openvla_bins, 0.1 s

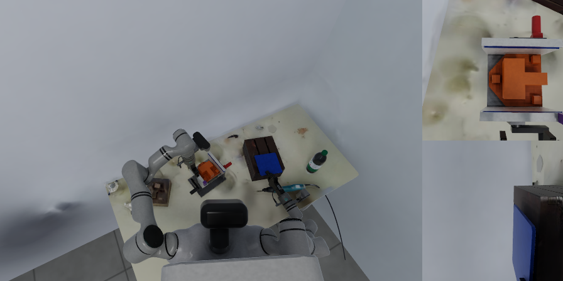R 301 175 1283, -46 -76 46, -3 53 84, 4. L -90 149 1183, 5 47 88, 62 68 -40, 54. Camera 1287, 2 -54 -84

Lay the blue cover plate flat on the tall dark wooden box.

128 128 128 128 128 128 0 128 128 128 128 128 128 215
